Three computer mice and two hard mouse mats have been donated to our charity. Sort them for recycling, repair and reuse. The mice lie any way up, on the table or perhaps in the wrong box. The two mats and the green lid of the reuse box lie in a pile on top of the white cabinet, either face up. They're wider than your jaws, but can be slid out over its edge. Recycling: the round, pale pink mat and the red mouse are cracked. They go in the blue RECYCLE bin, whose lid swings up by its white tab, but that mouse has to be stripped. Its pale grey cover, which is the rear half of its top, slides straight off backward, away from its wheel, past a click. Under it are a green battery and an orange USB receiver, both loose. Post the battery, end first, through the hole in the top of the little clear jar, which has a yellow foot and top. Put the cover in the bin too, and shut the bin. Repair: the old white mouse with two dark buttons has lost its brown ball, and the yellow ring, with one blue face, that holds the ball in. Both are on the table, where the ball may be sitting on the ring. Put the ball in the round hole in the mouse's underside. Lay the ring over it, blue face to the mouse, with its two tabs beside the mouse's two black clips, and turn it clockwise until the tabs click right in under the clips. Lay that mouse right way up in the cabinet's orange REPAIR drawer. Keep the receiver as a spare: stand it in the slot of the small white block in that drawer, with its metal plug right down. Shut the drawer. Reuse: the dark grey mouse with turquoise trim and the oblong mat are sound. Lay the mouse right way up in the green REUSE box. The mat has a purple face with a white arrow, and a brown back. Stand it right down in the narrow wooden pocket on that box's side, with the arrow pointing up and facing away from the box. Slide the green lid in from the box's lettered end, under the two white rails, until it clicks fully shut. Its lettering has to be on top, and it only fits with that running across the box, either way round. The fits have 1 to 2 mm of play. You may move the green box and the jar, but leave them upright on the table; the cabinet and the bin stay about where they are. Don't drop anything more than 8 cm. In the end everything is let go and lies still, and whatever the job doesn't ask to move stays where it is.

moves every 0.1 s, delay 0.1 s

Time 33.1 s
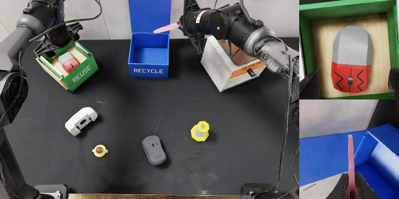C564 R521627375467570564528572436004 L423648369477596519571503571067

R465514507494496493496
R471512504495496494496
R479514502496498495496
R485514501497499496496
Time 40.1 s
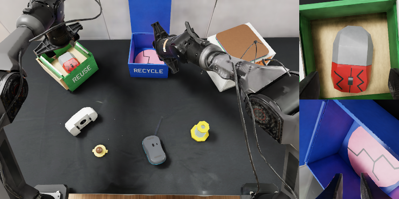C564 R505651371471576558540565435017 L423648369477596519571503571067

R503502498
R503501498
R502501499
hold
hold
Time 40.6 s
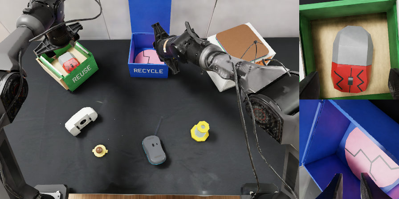C564 R506652371472577557540564434017 L423648369477596519571503571067

hold
hold
R512496495499495495523
R524492490499491491523
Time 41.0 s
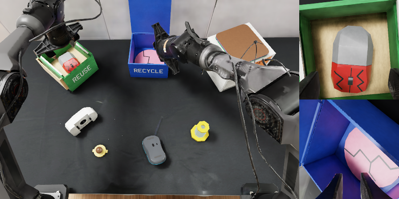C564 R506652370472577557542563435029 L423648369477596519571503571067

R533490485498487487511
R540490485498486487500
R531493488499488489500
R531494487499487490500
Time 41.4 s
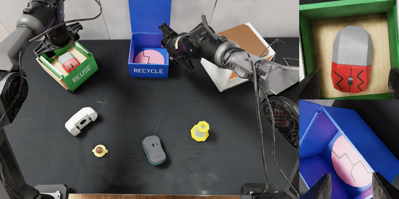C564 R516647366474581552557556441040 L423648369477596519571503571067

R534493486499486490500
R527494487499487492500
R530493487499487492500
R533493485500485491500
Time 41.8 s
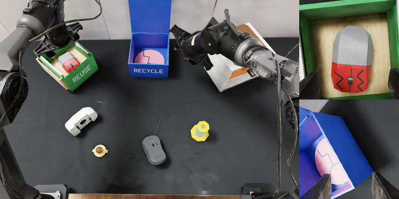C564 R526644362475584548571549450040 L423648369477596519571503571067

R527495487500487492500
R530494487501486492500
R533493486501485492500
R527495487501487493500
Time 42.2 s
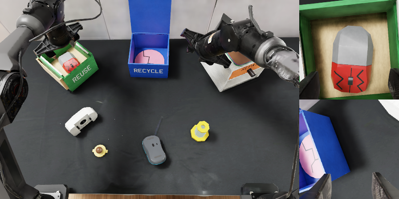C564 R536641358476586545583542463040 L423648369477596519571503571067

R529494487501486493500
R532494485502484492500
R526496487502486494500
R529496487503486494500
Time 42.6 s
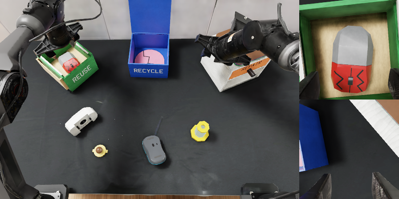C564 R546638354476587542591535479040 L423648369477596519571503571067

R532496486504485493500
R526497489503487494500
R528498489503486493500
R532498487504485492500
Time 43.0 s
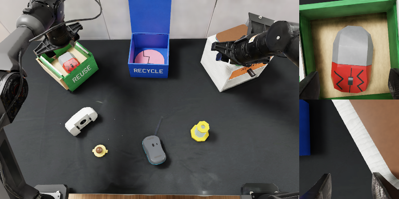C564 R556636350476587542596529495040 L423648369477596519571503571067

R526499489504488493500
R529501489504487493500
R533503489505486491500
R526504491504488493500
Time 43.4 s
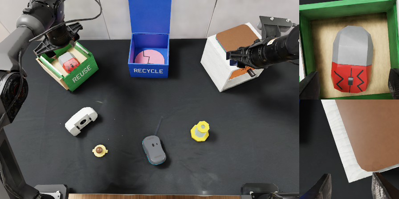C564 R567636345477588543597519513040 L423648369477596519571503571067

R527507492504488492500
R528508493505488492500
R527508494505489493500
R522510499505491494500
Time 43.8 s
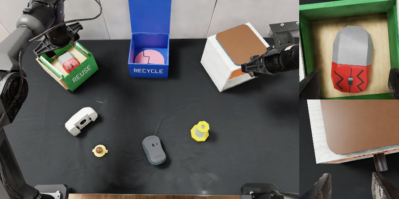C564 R576638342479588543596509528040 L423648369477596519571503571067

R516512504504493495500
R513512506504495496500
R512513506503497497500
R510513506502498498500
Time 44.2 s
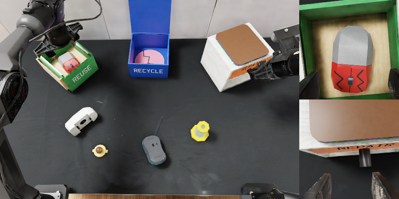C564 R580640342480587544593504536040 L423648369477596519571503571067

R509512505
R508511505502499499500
R508511505502499499500
R508512505501499498500
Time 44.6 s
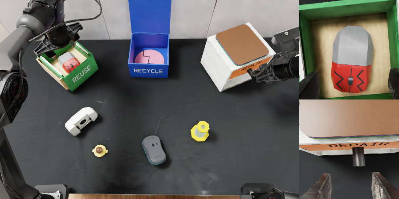C564 R582643342480587545592501539040 L423648369477596519571503571067

R507510505
R505508504
R504506503
R503505503
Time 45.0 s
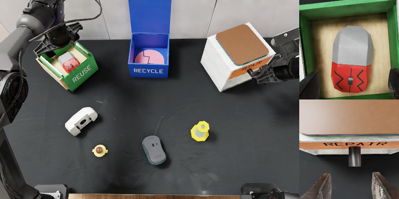C564 R583644342480587545591499541040 L423648369477596519571503571067

R503505503
R503505503
R503504502
R502502502
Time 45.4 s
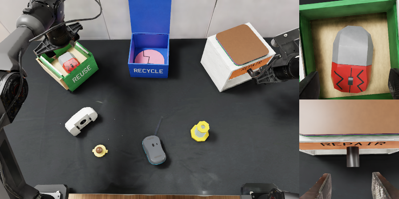C564 R584645343481587545592499540040 L423648369477596519571503571067

hold
hold
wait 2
R498507506
R496514510
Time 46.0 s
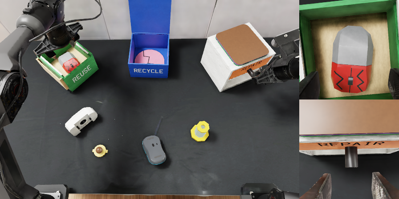C564 R584646343481587545592500539040 L423648369477596519571503571067

R496516512501500500500
R495514510
R495512508
R494510506
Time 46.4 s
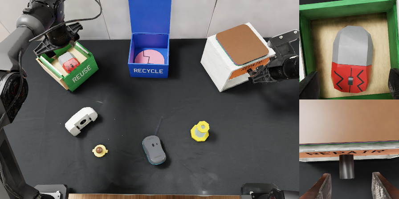C564 R584651347481587546592499538040 L423648369477596519571503571067

R495508504
R495507503
R495507503
R495508504
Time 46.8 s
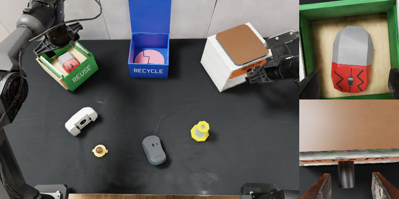C564 R583654348481587546592499538040 L423648369477596519571503571067

R495508504
R496505502
R496502501
R497500500
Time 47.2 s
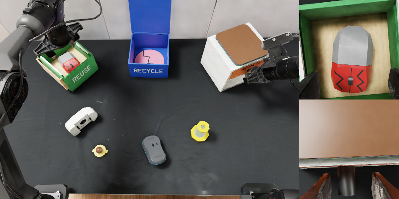C564 R583656349481587546592499538040 L423648369477596519571503571067

R497500500
R497500500
R497500500
R497500499
R498500499
hold
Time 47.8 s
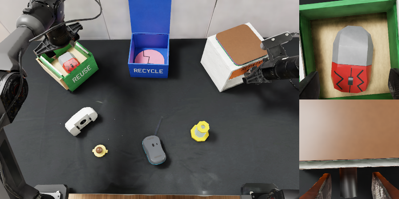C564 R582656349481587546592499539040 L423648369477596519571503571067

R500500500500500501494
R500500500500500501494
R500500499500500500488
R500501499500500500488
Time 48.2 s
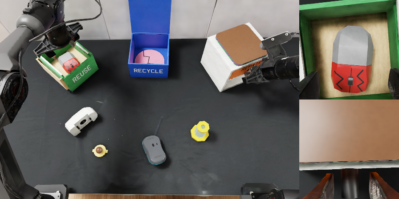C564 R582656350481586546592500539032 L423648369477596519571503571067

R500501499500501500488
R501500500500501500488
R501499501500501500489
R501499501500501500491
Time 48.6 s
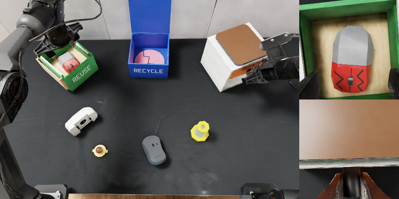C564 R581656349481587546592500539016 L423648369477596519571503571067

R501499501501500500494
R501499501501500500494
R501499501500500500504
hold
